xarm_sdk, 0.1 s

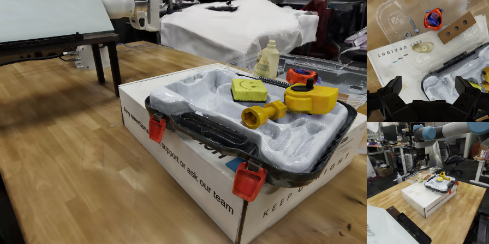R 703 -172 302, 0 0 -100, -55 -84 0, 85. Camera 208 -388 331, 66 56 -51, 64 -77 -1
arm.set_servo_cartesian([703.2, -172.3, 301.6, 179.9, -0.1, -33.0])
arm.set_gripper_position(849)

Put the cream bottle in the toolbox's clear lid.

finish()
